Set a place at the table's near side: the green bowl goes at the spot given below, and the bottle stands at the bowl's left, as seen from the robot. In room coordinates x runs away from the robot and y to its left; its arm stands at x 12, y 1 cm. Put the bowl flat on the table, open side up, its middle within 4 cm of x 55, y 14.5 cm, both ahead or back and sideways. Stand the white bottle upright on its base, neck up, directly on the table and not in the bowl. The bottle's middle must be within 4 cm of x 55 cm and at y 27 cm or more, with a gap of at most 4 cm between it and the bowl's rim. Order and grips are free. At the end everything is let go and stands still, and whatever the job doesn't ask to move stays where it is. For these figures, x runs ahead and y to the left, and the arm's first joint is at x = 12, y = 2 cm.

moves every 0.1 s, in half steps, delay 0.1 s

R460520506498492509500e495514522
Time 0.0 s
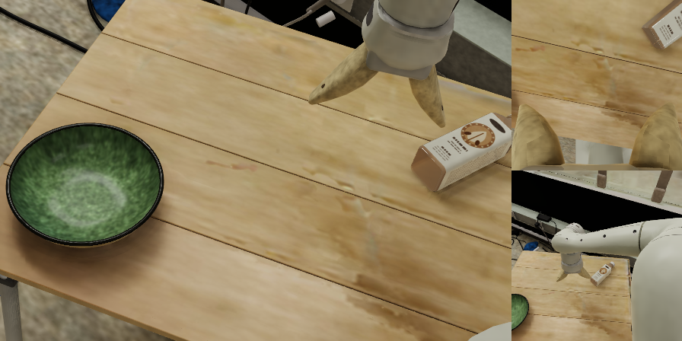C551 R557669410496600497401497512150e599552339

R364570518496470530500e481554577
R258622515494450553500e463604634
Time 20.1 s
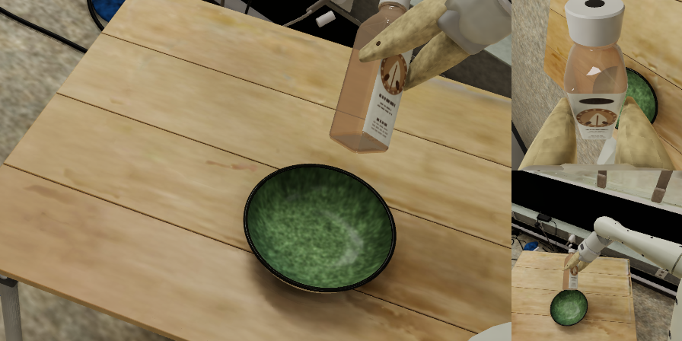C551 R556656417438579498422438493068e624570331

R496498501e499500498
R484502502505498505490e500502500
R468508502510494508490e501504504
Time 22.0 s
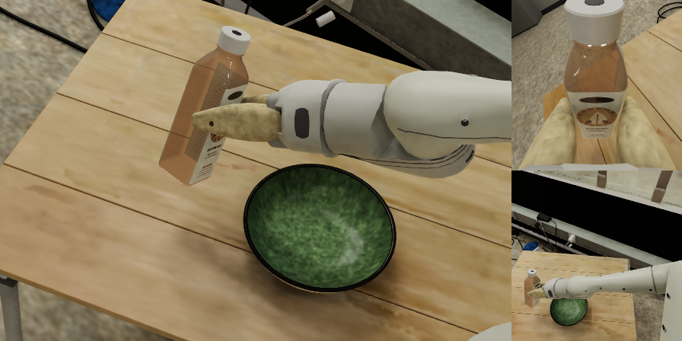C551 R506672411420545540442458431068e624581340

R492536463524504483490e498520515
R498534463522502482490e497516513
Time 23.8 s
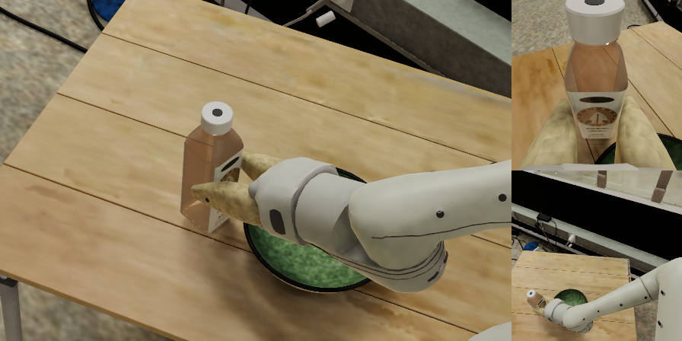C551 R508686399436548560432499427068e623588346

R498506501
R501506502
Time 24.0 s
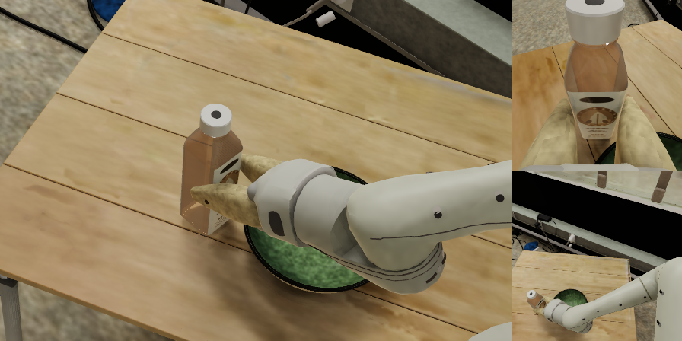C551 R508687399436548560432500427068e623589346

R501508502
R500506500
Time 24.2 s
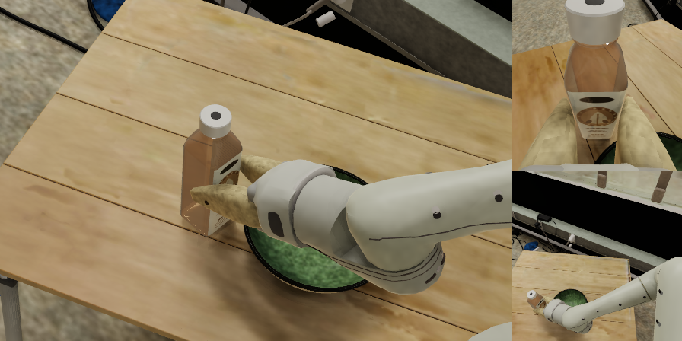C551 R508688399436548560432500427068e623589347

R498506501
R500506500
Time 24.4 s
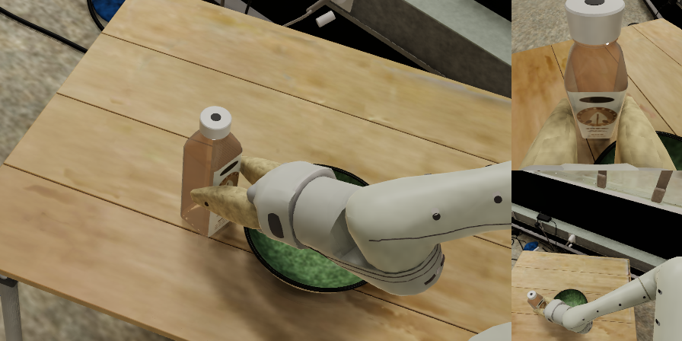C551 R508688399436548560432500427068e623590347

R500508500
R501510502
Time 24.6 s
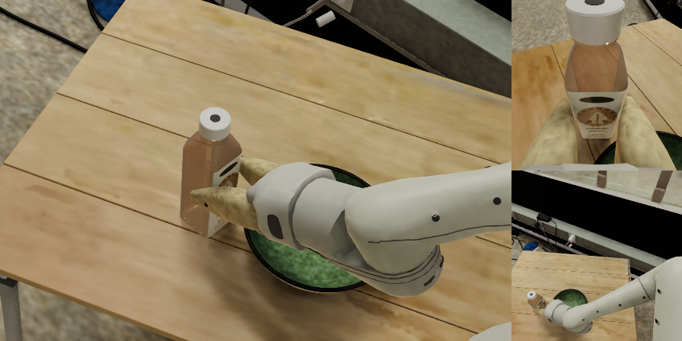C551 R508688399436548560432500427068e623590347

R500500500
R500500500
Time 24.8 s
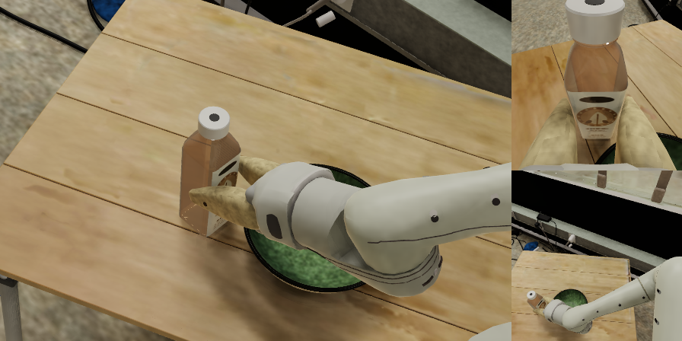C551 R508688399436548560432500427068e623591348

hold
hold
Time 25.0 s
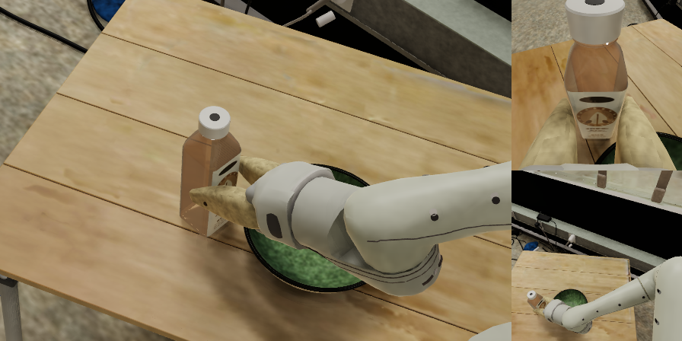C551 R508688399436548560432500427068e623591348

R500500500500500500531
R500500500500500500531
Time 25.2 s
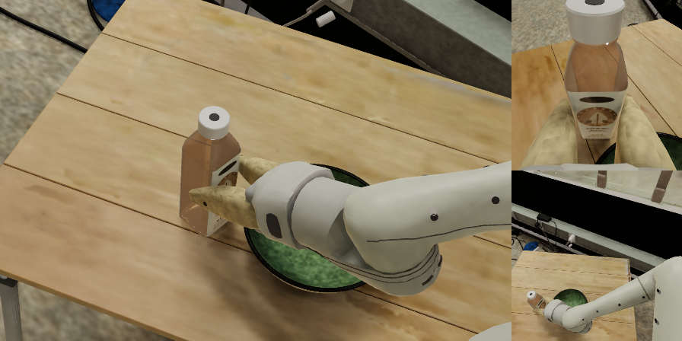C551 R508688399436548560432500427068e623591348

R500502500500500500526
R500502500500500500507
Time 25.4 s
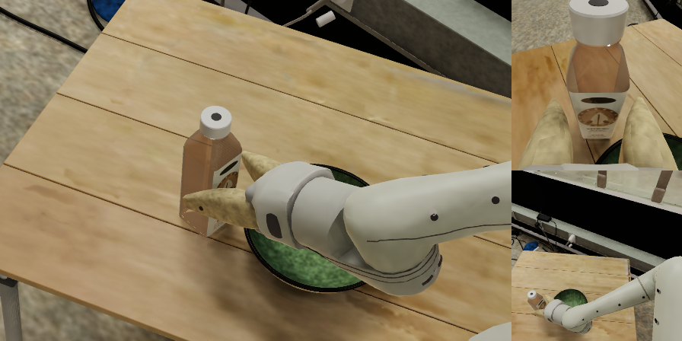C551 R508688399436548560432500427094e623591348

hold
hold
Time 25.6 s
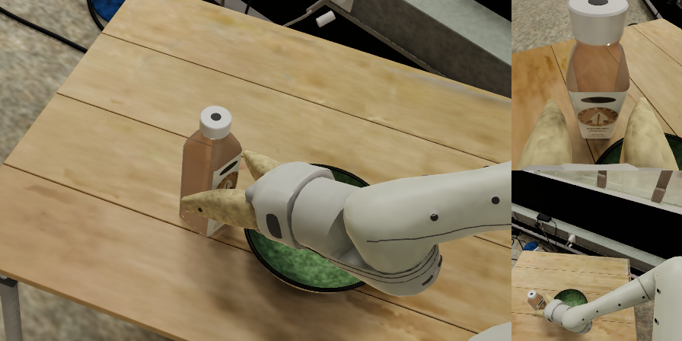C551 R508688399436548560432500427098e623590347

hold
R511484489
R523468479
R544438463
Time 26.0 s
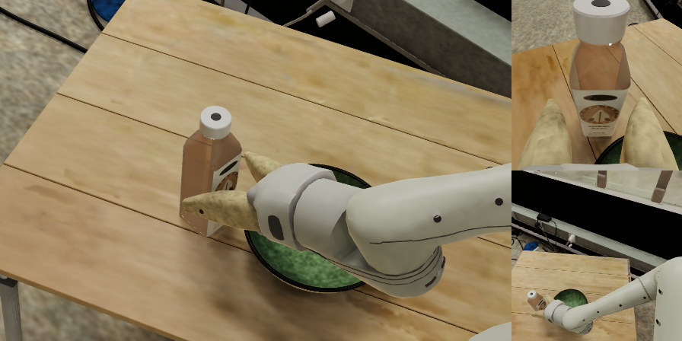C551 R509687398436548560432500427098e624588345

R558420452
R560412455
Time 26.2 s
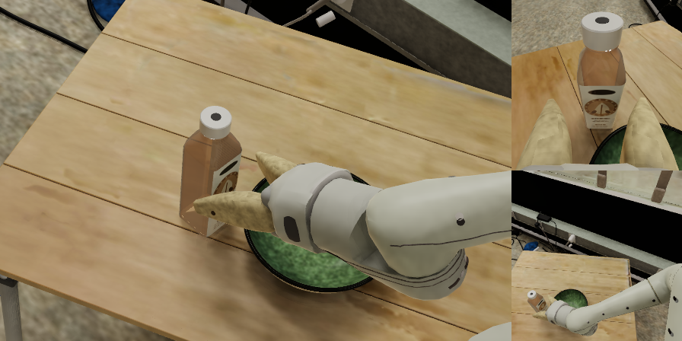C551 R513681393435548559432499426098e626582336

R556414462
R534448481
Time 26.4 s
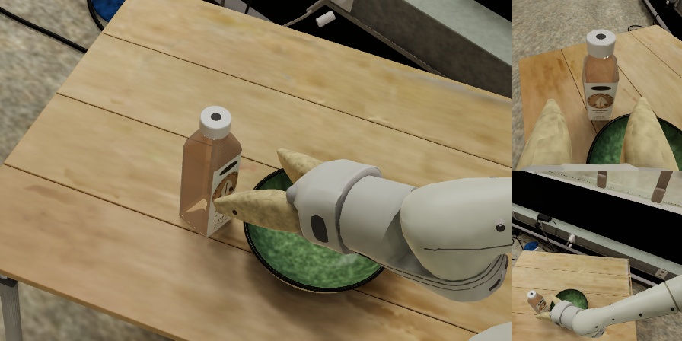C551 R517675389435548559432499426098e628575325

R516480498
hold
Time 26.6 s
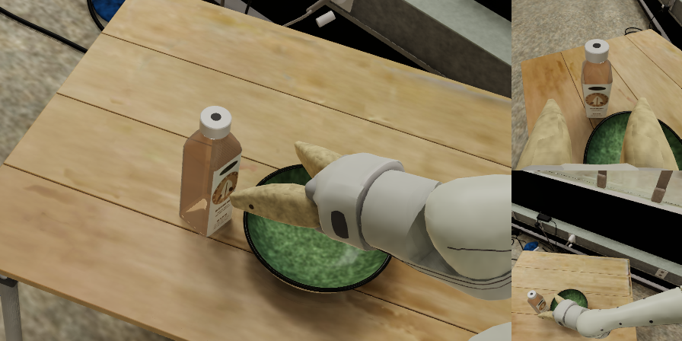C551 R521668387436548560432500427098e628568314

hold
hold
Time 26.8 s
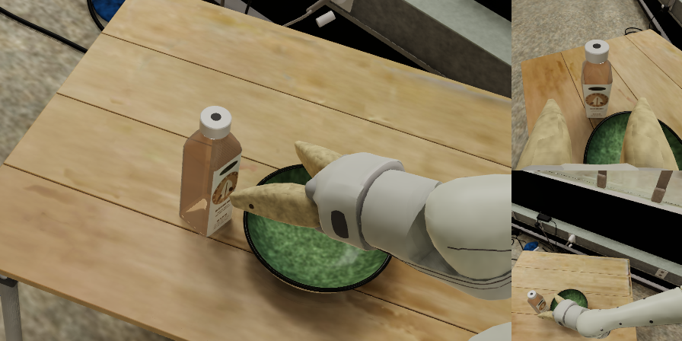C551 R521668387436548560432500427098e628568314

hold
hold
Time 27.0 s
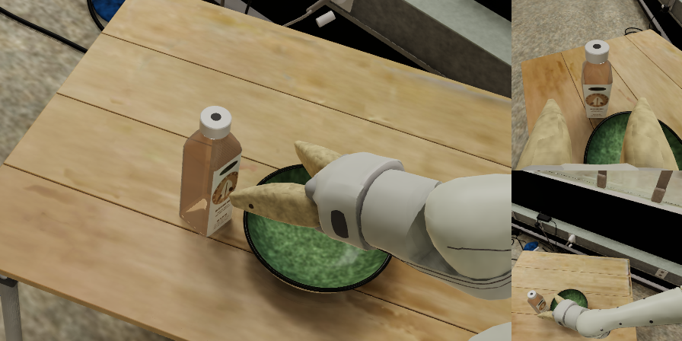C551 R521668387436548560432500427098e628568314

hold
hold
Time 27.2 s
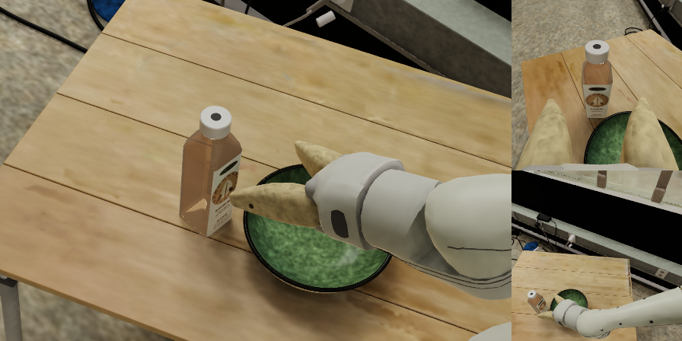C551 R521668387436548560432500427098e628568314

hold
hold
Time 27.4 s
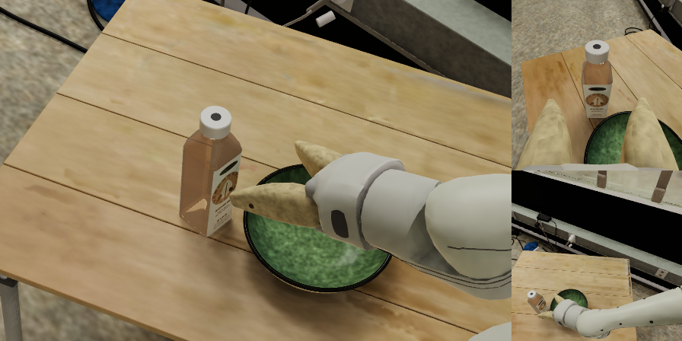C551 R521668387436548560432500427098e628568314

hold
hold
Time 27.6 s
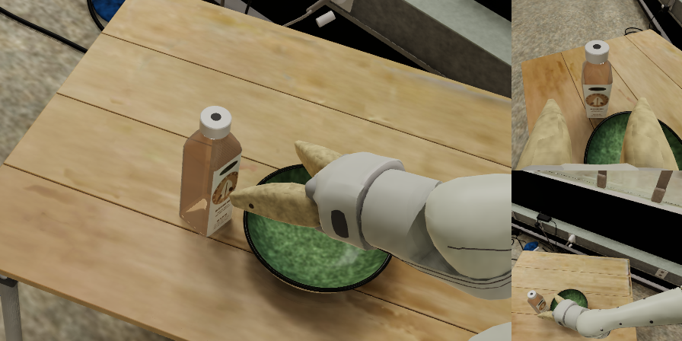C551 R521668387436548560432500427098e628568314

hold
hold
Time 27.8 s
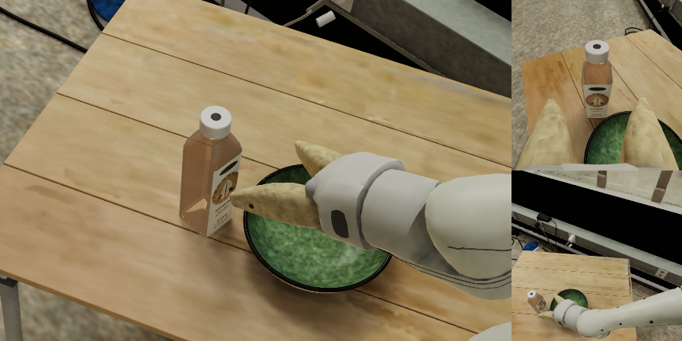C551 R521668387436548560432500427098e628568314

done
